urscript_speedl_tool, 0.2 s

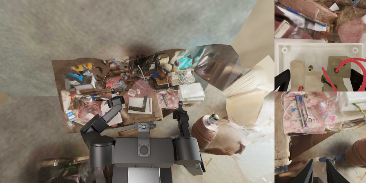R 303 1145 578, 0 75 66, 100 1 -2, 19. L -198 1135 667, -15 89 43, 94 0 33, 87. Camera 1275, -1 83 56, 100 2 0

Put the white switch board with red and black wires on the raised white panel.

speedl(in_tool([0.000, 0.000, 0.000, 0.00, 0.00, 0.00]), a=5) # right
rq_move(205) # right
speedl(in_tool([-0.206, -0.079, -0.067, 0.02, -0.23, -0.14]), a=5) # left
rq_move(135) # left
